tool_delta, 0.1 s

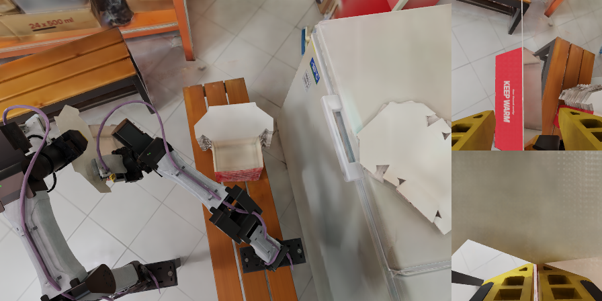R -329 828 180, -76 60 -25, -37 -9 92, 2. L -400 711 235, 1 80 60, 83 -34 45, 49. Camera 1222, 0 96 29, 100 0 0

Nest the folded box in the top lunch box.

R502500501501501499499 L500499499501500500501
